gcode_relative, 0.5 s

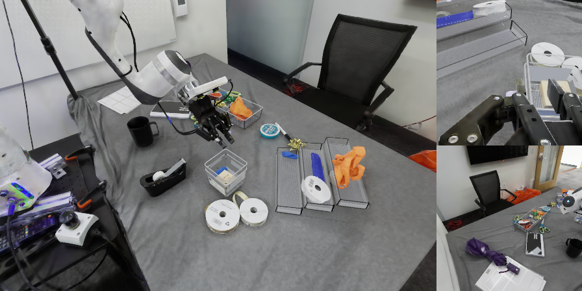R 578 -276 132, 10 -84 -53, -98 -17 7, 32. Camera 266 -730 624, 39 63 -68, 82 -57 -5

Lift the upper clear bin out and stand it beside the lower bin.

G91 G1 X3.2 Y-24.2 Z-14.6 A0.0 B0.0 C0.0 S31.9
